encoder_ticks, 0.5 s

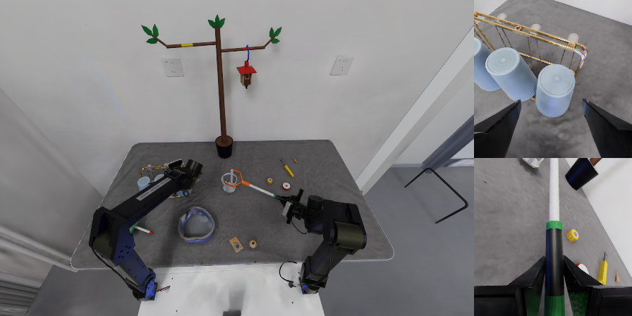R joints -14 93 20 41 -41 -70, 349 -278 55, 76 48 -44, 64 -41 65, 20. L joints -27 95 76 -42 -37 -47, 402 214 171, 60 36 -71, 50 -87 -2, 76. Camera -125 -22 880, 68 -3 -73, -4 -100 1
1889,3103,2276,2518,1582,1256,20,1738,3128,2911,1575,1625,1508,76

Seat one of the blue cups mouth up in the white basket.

1890,3155,2266,2613,1610,1261,0,1738,3128,2910,1575,1625,1508,77
